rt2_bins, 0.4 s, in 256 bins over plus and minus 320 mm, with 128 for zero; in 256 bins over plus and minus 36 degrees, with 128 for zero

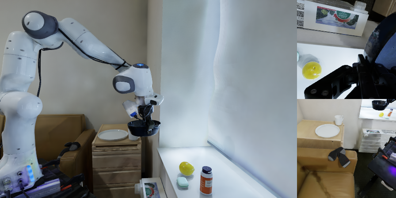R 457 -347 205, 30 8 -95, 53 81 24, 10. Camera -213 -853 482, 79 60 -13, 61 -79 1

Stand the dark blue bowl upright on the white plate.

0 128 128 128 129 129 127 255
